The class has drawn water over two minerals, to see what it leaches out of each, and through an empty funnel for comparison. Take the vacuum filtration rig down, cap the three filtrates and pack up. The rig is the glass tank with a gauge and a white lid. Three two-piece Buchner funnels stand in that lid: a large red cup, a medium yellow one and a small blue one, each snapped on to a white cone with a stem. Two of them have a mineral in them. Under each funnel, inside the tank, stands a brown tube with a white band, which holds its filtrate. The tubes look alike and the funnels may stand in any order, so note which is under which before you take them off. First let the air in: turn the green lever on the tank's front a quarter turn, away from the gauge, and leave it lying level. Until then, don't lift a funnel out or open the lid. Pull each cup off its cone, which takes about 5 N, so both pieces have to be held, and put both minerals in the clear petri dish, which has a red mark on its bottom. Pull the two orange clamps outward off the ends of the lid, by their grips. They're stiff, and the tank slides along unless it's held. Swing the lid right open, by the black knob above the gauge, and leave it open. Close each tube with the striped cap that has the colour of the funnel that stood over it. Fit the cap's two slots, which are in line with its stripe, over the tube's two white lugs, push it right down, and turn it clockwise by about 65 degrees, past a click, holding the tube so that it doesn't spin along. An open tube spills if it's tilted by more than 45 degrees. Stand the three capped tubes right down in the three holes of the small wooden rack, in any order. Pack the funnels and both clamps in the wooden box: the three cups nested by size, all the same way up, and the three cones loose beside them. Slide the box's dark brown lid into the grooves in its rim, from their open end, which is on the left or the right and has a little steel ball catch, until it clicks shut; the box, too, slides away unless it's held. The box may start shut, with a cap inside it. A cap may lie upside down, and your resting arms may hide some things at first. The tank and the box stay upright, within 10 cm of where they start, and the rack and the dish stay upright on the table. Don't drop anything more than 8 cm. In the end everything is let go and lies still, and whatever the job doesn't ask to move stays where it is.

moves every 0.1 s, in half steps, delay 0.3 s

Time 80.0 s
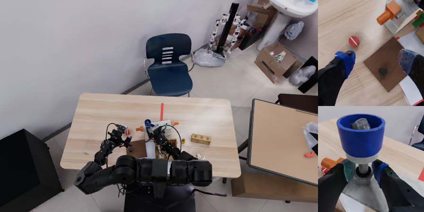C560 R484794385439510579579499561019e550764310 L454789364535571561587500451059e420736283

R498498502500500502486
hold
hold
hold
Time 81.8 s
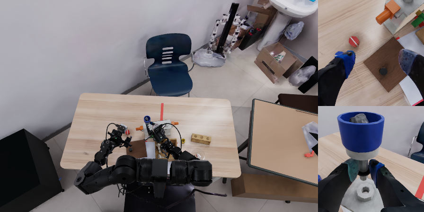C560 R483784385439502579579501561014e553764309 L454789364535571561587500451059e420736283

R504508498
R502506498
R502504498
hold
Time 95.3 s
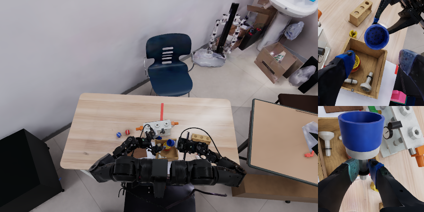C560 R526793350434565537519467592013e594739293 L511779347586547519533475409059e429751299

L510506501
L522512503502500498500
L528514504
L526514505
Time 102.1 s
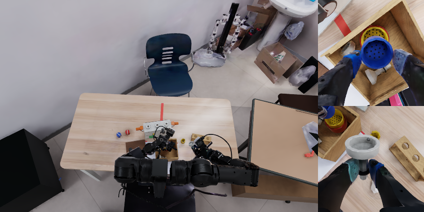C560 R554794347454570554576499565013e601717290 L516810356518594528585499448042e460764315

L504504500
L504502498
L504502498
L504502498
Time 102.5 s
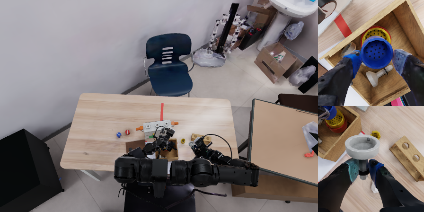C560 R554794347454570554576499565013e601717290 L516811356517595528586500448042e461764315

L504502498
L504500498
hold
hold
hold
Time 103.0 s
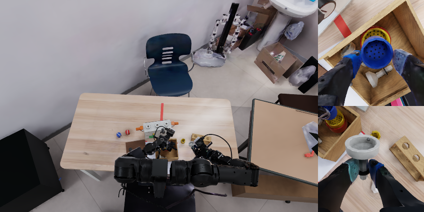C560 R554794347454570554576499565013e601717290 L516812356517594528586500448042e461764314

hold
L500504500508500496490
L502506502516500491490
L500510500521500487490
L498512504527500486490
L494516500522500491490
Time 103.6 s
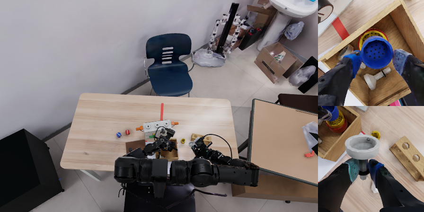C560 R554794347454570554576499565013e601717290 L518812356521593531585498448042e461764313

L494520496514500493490e496508462
L492514496508500498490e500506470
L488512495
L494508500492500508490
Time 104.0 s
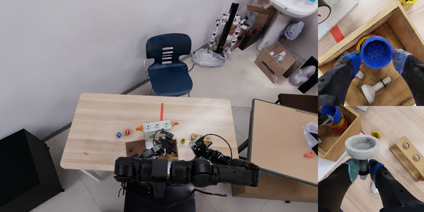C560 R554794347454570554576499565013e601717290 L519814356529585544585498447042e458766307

L496508506483500515490
L501506514481500515490
L505504520483500513490
L501504514488500509490
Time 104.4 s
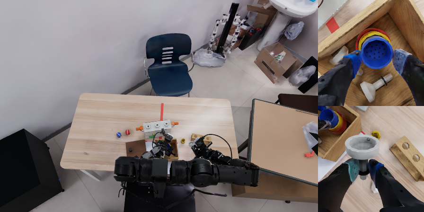C560 R554794347454570554576499565013e601717290 L517818354526588540585498448042e458766304

L501504510492500504490
L500506506492500504490
L500504504494500504490
L498502502
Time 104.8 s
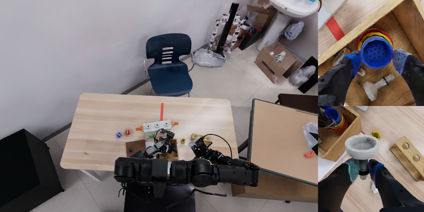C560 R554794347454570554576499565013e601717290 L517819356519593531585500447042e463766310

L494502502
L494502502
L494502502
L496502500
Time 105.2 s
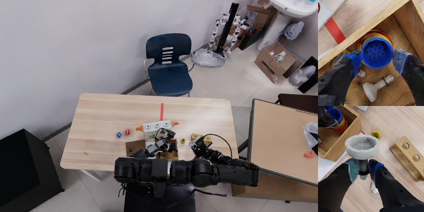C560 R554794347454570554576499565013e601717290 L518819357518594529585500447042e465765312

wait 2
L498502500498498500514
L500500500498500500510
L500500500500500500506
hold
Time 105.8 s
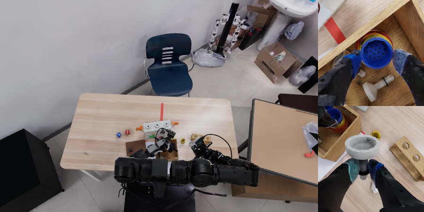C560 R554794347454570554576499565013e601717290 L518819357518594528585500447043e465765312

hold
L504496502
hold
hold
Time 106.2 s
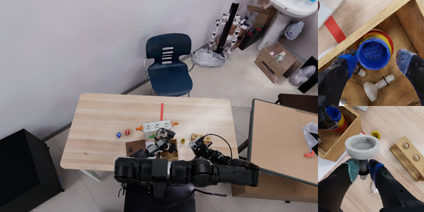C560 R554794347454570554576499565013e601717290 L518820357518595528585500448051e465765312

R494494500498496496490 L500490500
R488490499496492494490 L500480500
R476478499491484488490 L498460502
R468470500489476481490 L492446506
R456466502491470480490 L473442514510498495500
R452472503489470481490 L453444517516498493500
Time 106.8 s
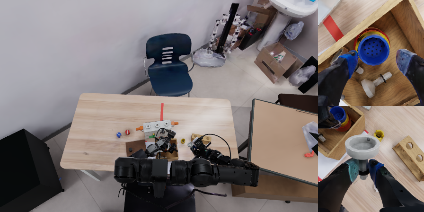C560 R552794346454574550574500568013e601717290 L518817355518595526585498447051e464765312

R466482504495482490490 L458468508510498497500
R470486508498486492490 L456480502510498495500
R472496500493482484490 L442480505514498491500
R458492504493480488490 L428482508516498493500
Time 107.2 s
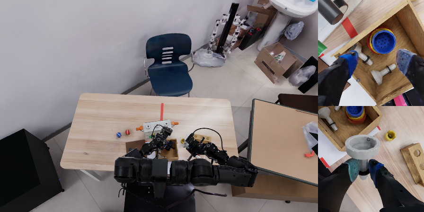C560 R544790344457584534560499580013e600722290 L512807358520593532585499448051e457764312

R462494504493480488490 L430482504516498493500
R464496500491478486490 L432480504514498491500
R464498500491480486490 L430480504514498491500
R468504502493480486490 L430478506516498491500
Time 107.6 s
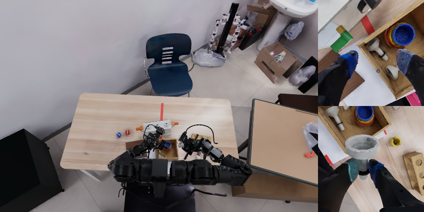C560 R538789344461589524550498587013e597733294 L501803359524588540586500449051e446762306

R476514501491480484490 L428480502516498491500
R480516501491480484490 L428482504514498493500
R484526503489478483490 L428482502514498493500
R488536503489478481490e473506554 L428480504516498493500
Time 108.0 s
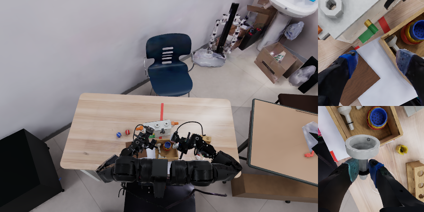C560 R531790343467594513536500593013e590743301 L488799361530581550587499450051e434755298

R494532502491482484490e485494547 L442486499510500495500
R496538504489480483490 L456492498506500498500
R492548504487474479490 L464494500506498498500
R490554501485472477490 L476500499
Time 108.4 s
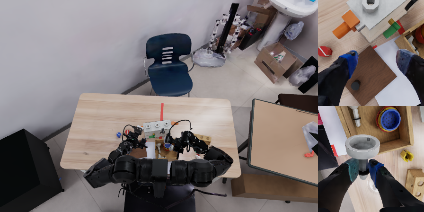C560 R527795341477597501522504597013e584747310 L475795362534573559587499451051e425746291

R494556502487474477490e455498553 L490502497
R498556506491482482490e464492544
R502550508495488486490
R504538506497492490490
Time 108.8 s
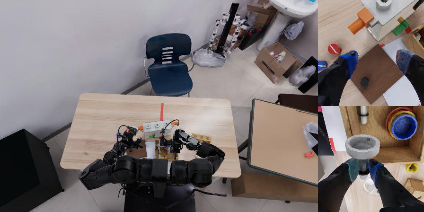C560 R524805341490599488505512599013e576750318 L469794363534571562587500451051e422741289

R504532504498496496490
R506530504
R506528500
R504522498
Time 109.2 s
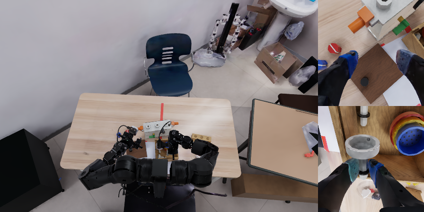C560 R523814341498599484498516599013e570750323 L469794362534571561587500451051e422741288

R504518498
R506514500
R504514498
R504516500
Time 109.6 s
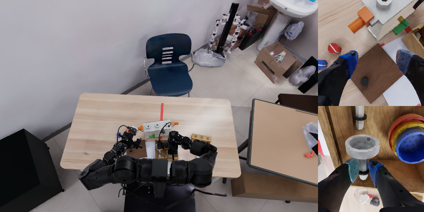C560 R524818341498599484498516599013e569751323 L469794362534571561587500451051e422741288

R504518498
R504512500
R504506498
R504502500
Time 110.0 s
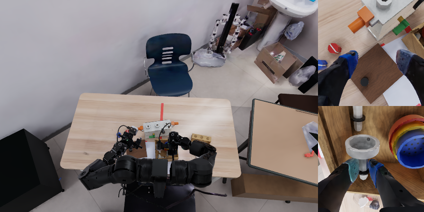C560 R524821342498599484498516599013e568752322 L469794362534571561587500451051e422741288

R504502500
R504502500
R504502500
R504502500
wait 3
R502500500500500498514 L507502510500502500493
R502500500500500498511 L515502517500504500493
R500500500500500500508 L528500538500506500500
L541502552502510500500
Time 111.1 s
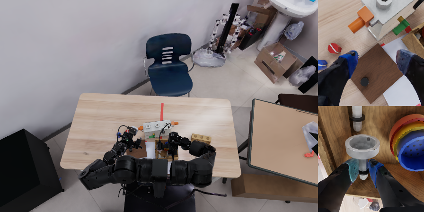C560 R524822341499599484498516599014e568752322 L469794363535571561587500451050e422741289

R500488500 L548498563504510500500
R500478500 L548498563504510502500
R498452502 L535496550504508502500
R498434508 L522496537
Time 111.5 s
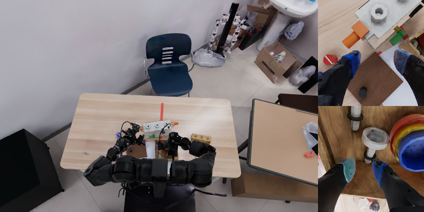C560 R524822341499599483498516599023e568752322 L475794369539571558585498447045e426747294

R499430518508498504500 L509500520
R501436520512498505500 L504500508
R508454532523496511517
R510470541531492514517e540474492
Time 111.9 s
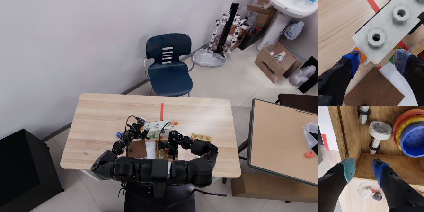C560 R525813340500598483497517598023e571750323 L481794377541570558582498443045e431752302

R515482545535490516509e541478484
R515486547535490516500
R514490543535490516500
R514490541535490516500
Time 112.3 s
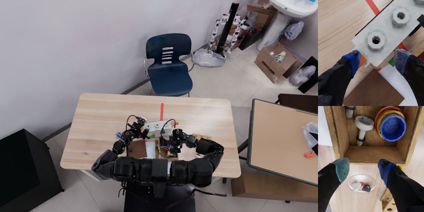C560 R526806347493600499493500600039e577746322 L481794378541570558582498443045e431753302

R514490539535490516500
R514490543535490518500
R516490543533490518500
R518490543533492516500
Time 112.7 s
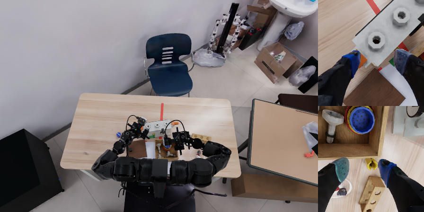C560 R529804357481595524487474596039e584743316 L481794378541571558582499443045e431753303

R521492545535494514500
R520494543535492514500
R520496541535492516500e506508472
R522496541533492516500e503514474
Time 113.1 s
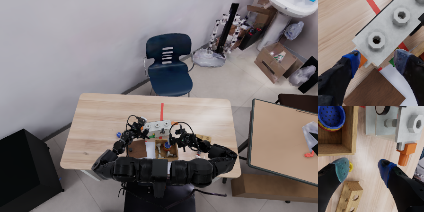C560 R531801366467583545485448584039e589740311 L481794378541571558582499443045e431753303

R524496541531494514500
R522494541531494512500
R516498529521496509500
R509500522514498507500
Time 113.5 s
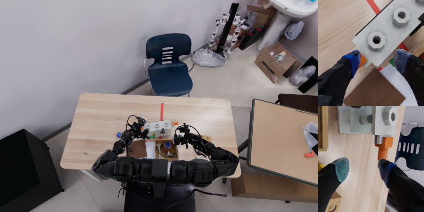C560 R534800375454565561487428568039e590741307 L481794378541571558582499443045e431753303

R501496522514496507500
R503498520512496505500
R503498520510498503500
R501496518510500503500
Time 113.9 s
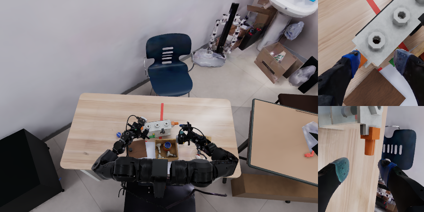C560 R537799380448552568490418556039e590742307 L481794378541571558582499443045e431753303

R497498516508500504500
R497498516506498504500
R497498516
R499496514
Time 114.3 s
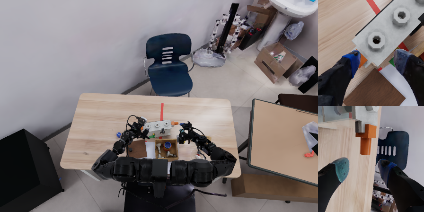C560 R537800383446547570492414551039e588744308 L481794378541571558582499443045e431753303

R499492510
R498492506
R500492506
R500492506
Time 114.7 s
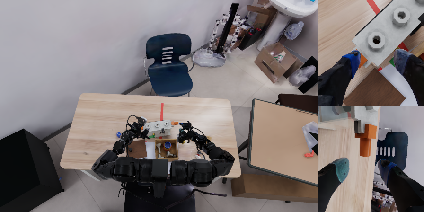C560 R536801385445546570492414550039e587745309 L481794378541571558582499443045e431753303

R500492506
R500492506
R500494504
hold
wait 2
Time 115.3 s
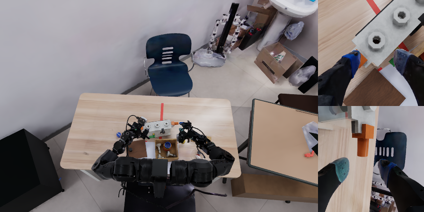C560 R536800385445545570492413549039e586745309 L481794378541571558582499443045e432753303

R494506508 L504510506
R489512517502502500500 L511520511
R485516521 L515524513500502500500
R487516517 L513520513
R491514515 L509516514
R493512512 L509514512
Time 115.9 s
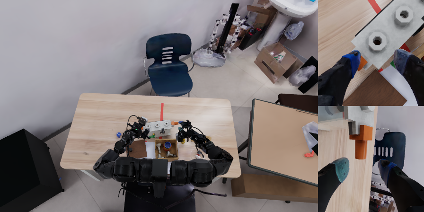C560 R535801388445544571493413548039e585746310 L482797379540571558582500443045e433754304

R493510510498502500500 L509512510
R494508506 L506508506
R494508504 L504510504
R494510506 L504512506
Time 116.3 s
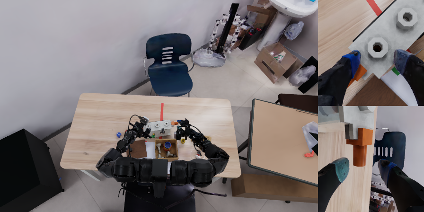C560 R533803391446543572493412548039e581748313 L484800381541571558582500443045e436756306

R494510506 L502512504
R496508502 L500512500
R498506500 L498508500
R500506498498500498467 L498508498498500500469
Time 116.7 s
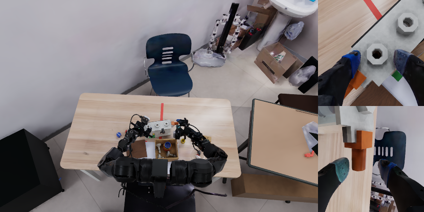C560 R532804393446543572494413548039e580749314 L485801383541570558582500442045e437756307

R498504498500498498467 L498508496498500500469
R498504498500498500481 L500504496498502500481
R498500498500500500489 L498506498498500500486
R498500500500500500489 L496506498498498500486
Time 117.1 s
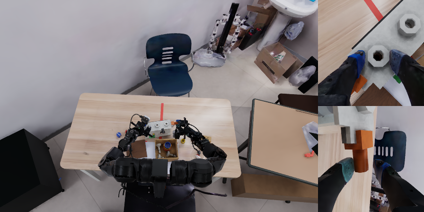C560 R532804393447544572493413548022e579749315 L486801384541570558582500442030e438757308

R500502500500500500489 L496506496498498500486
L498504496
L498504498
L498504498
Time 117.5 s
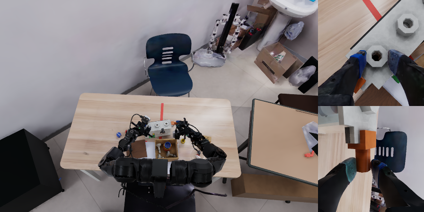C560 R532805393446544572493413548019e579749315 L486801384542570558581500442028e438757308

L498504498
L498504496
L498504498
L498504498
L498504498
L498504498
L498504498
L498504498
L498504498
L498504498
R504500500 L498504498
R508500500 L498504498
R518500501 L498504498
R524500503 L498504498
R524500505 L498504498
R526500507 L498504498
R531500508 L498504498
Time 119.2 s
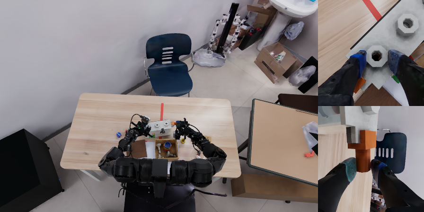C560 R532805392445544571493413548019e579749315 L486801384542570558581500442028e438757308

R535500508 L498504498
R533500508500506496490 L498504498
R526500507 L498504498
R520500505 L498504498
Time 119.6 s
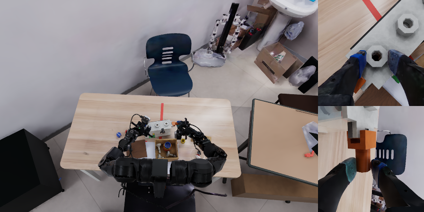C560 R534805392444544570493413548019e579749315 L486801384542570558581500442028e438757308

R516500505 L498504498
R512500503 L498504498
R508498504 L498504498
R508498502 L498504498
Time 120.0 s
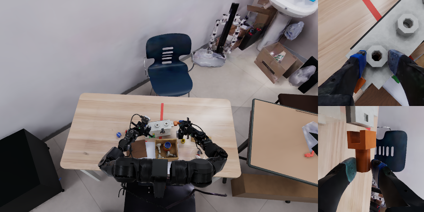C560 R537805393446544571492413548019e580748315 L486801384542570558581500442028e438757308

R508500502 L498504498
R508500502 L498504498
R504500502 L498504498
L498504498
L498504498
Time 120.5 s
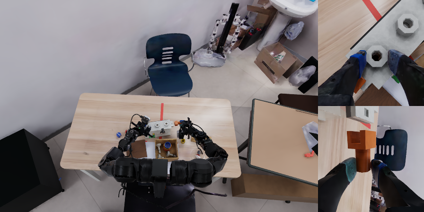C560 R538805393446544572492413548019e580748315 L486801384542570558581500442028e438757307

L498504498
L498504498
L498504498
L498504498
R503492486 L498504498498500502517
R505486474498500500490 L498504498498500502517
R501482450488504501490 L498504498498500500513
R494482432480508501490 L498504496
R486480429474512501490 L494494492
